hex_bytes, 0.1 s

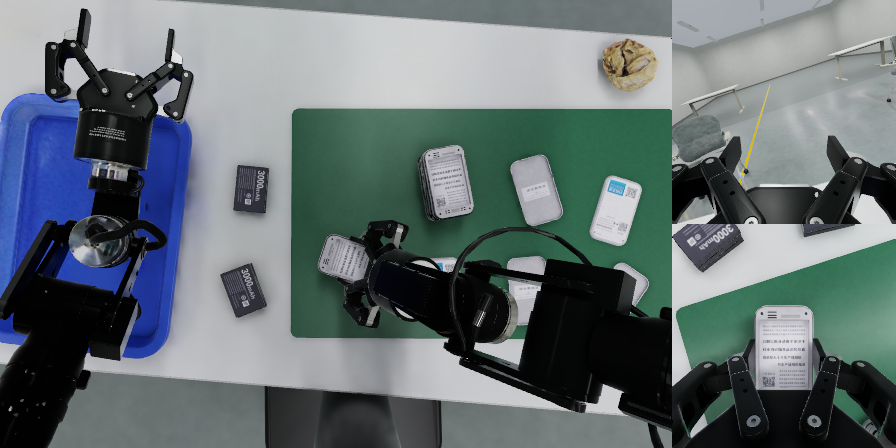R 16 647 -47, -43 89 13, 31 1 95, 60. L -241 502 238, 12 2 99, 95 30 -12, 87. Camera 695, -1 100 1, 100 1 0

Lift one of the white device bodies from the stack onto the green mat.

7FA7EE80A8097F87E271A800800800800800800000
